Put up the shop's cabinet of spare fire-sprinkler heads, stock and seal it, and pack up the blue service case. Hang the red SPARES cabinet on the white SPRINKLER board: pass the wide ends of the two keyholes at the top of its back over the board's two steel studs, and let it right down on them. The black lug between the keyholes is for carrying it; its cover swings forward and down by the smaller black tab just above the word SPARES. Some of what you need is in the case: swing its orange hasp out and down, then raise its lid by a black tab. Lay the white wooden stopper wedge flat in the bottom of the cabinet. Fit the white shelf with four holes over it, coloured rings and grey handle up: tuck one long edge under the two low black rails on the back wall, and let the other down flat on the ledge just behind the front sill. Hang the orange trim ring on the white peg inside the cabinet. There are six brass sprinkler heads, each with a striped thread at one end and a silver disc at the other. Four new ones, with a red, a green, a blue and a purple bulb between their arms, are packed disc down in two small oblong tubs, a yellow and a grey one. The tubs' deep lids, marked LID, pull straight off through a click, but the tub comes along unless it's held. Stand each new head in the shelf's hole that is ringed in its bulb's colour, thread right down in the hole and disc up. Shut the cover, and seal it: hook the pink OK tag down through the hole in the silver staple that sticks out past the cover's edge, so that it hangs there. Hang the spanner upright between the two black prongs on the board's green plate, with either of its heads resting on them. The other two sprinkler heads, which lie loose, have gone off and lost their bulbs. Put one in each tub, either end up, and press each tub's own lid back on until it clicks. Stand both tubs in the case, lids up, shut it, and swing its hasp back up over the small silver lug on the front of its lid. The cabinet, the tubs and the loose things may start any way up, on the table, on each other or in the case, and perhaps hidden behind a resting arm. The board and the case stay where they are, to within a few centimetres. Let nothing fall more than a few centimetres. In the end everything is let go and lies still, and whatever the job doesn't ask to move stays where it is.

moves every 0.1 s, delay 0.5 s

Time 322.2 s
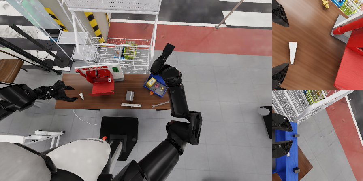C575 R553654340531582549584501445023e553605231 L372691290532593520553500415089e314599214

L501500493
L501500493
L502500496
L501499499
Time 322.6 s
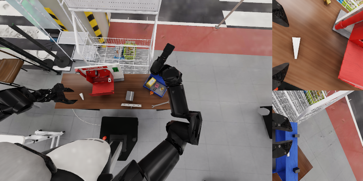C575 R553654340531582549584501445023e553605231 L372691287532593519551500414089e312597212

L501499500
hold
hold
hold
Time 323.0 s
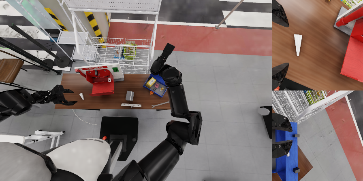C575 R553654340531582549584501445023e553605231 L372691284532593519550500413089e312596211

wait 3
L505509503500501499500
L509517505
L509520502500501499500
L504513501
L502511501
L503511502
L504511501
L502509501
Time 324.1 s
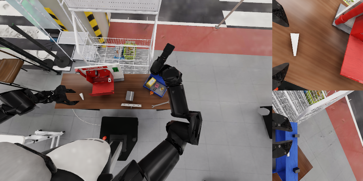C575 R553654340531582549584501445023e553605231 L375696286534592519548500412089e313599212

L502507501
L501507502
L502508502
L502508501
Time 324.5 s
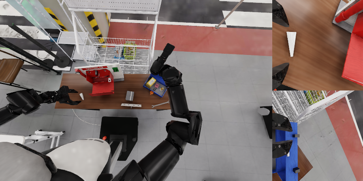C575 R553654340531582549584501445023e553605231 L376700286534592519548500412089e314602213

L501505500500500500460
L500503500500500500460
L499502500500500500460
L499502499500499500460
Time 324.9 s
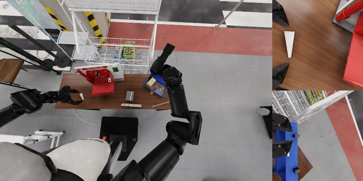C575 R553654340531582549584501445023e553605231 L377702287534592519548500412089e315604214

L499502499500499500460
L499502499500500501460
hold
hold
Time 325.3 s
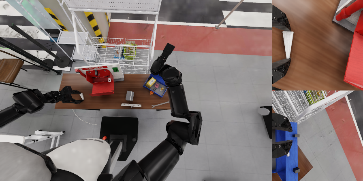C575 R553654340531582549584501445023e553605231 L378703287534592519548500412069e315604214

hold
hold
hold
hold
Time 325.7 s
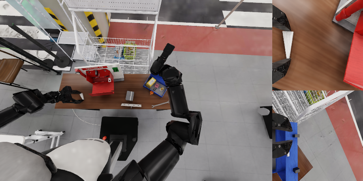C575 R553654340531582549584501445023e553605231 L378703287534592520549501413069e315604214

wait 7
L499482499
L499462499
L496446502
L492444500
L500444500501497499490
L512444503501494499490
L530452510503492500490
L544461516503489500490
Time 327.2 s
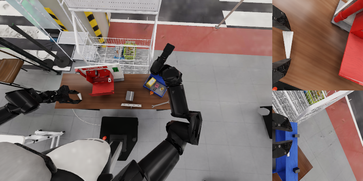C575 R553654340531582549584501445023e553605231 L376691285533592518549500413069e314599213

L543470514502491499490
L534473516502491499490e524514538
L532476514501491499490
L521485510500494500490
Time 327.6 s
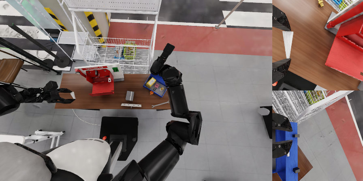C575 R553654340531582549584501445023e553605231 L380671285531593521557500418069e314595216

L520487509500494500490
L525483509501492500490e508479520
L530481509501493500490e511479522
L519487507501495501490
